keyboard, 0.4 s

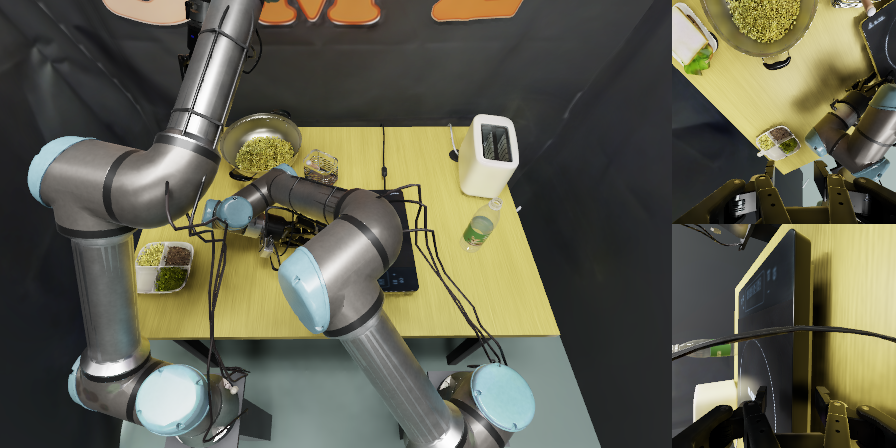R -47 906 534, 88 47 3, -47 88 -2, 54. L -308 554 688, -25 89 -38, 84 0 -54, 45. Camera 956, 1 84 54, 100 -1 0

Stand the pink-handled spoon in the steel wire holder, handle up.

R> a9 r5 x1 L> x1
